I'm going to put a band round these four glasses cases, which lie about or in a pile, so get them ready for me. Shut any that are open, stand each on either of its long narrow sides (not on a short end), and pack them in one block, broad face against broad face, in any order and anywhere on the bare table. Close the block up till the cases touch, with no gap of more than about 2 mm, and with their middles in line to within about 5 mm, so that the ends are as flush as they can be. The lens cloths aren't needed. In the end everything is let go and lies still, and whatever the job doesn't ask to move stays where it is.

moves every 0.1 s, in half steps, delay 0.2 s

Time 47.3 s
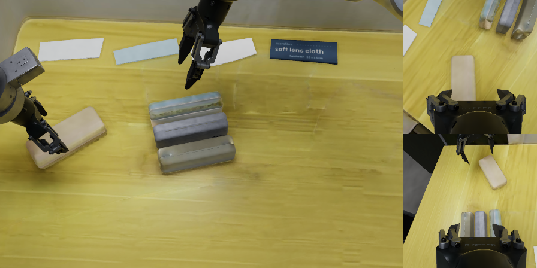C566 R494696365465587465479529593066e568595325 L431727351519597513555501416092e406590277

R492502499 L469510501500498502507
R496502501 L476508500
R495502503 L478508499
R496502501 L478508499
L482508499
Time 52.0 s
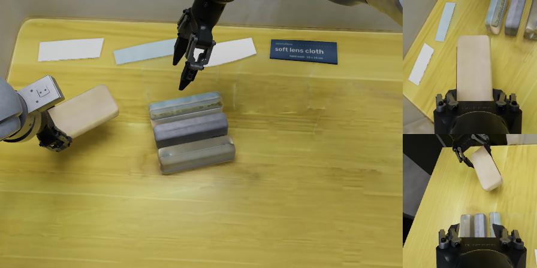C566 R492697365464586465480530593066e570599327 L435724356509592538547530417068e399591270

L550480492512506504490e521476509
L556486495512508504490e529478519
L556484505521506509490
L577484498521508509490
L578492494523508510490
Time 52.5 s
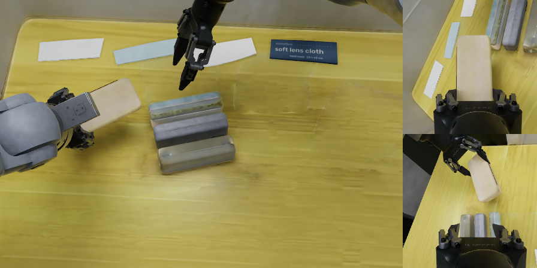C566 R492697365464586464480530593066e570599327 L448718358505584553541547422068e403587272

L579492500529510511490e551512549
L556500493519508507490e550498540
L547500495519508509490
L544496505528508513490
L539504494517508507490
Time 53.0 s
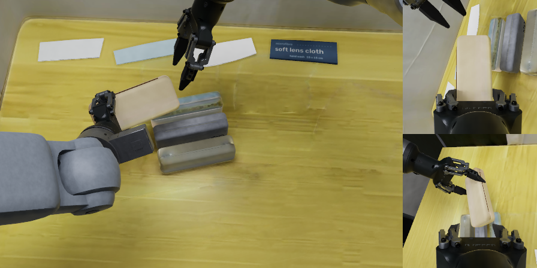C566 R492697365464586464480530593066e570599327 L464714359501570571531567433069e412590281

L531504495517508509490e541520533
L531494509526508512490e551530538
L529506496515506506490
L518504499515504506490
L519496505523506510490
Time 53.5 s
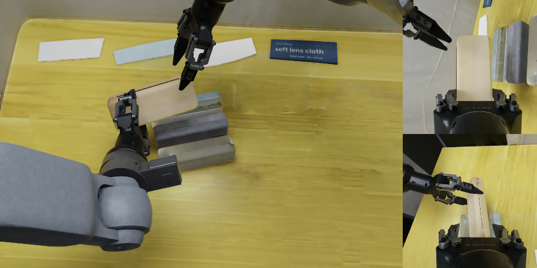C566 R492697365464586464480530593066e570599327 L473713360501554584520582447069e422597290

L520504501517506507490
L512502502513504506490
L513496506517504507490
L515498504517506507490
L514500504517506509490
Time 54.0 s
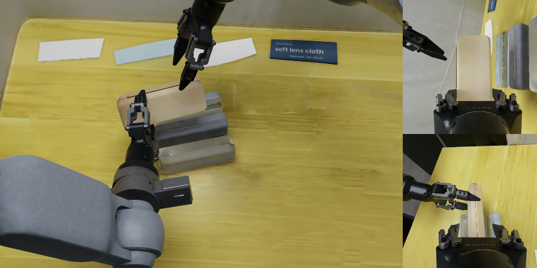C566 R492697365464586464480530593066e570599327 L478712361501540592513591460069e426606294

L511498506517504509490e503548507
L508502501510502504490e492538501
L500500502
L499496504
L499496504
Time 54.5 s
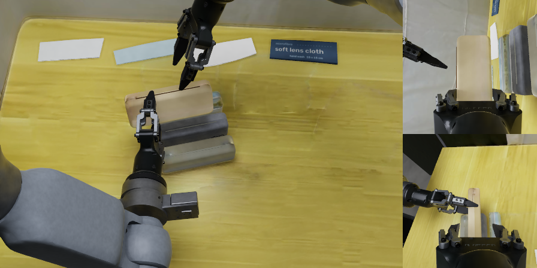C566 R492697365464586464480530593066e570599327 L481713361503529596507595470069e429615296

L499498504
hold
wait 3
R490526488500500500480
R479552478502500500480
R480556473500498498487
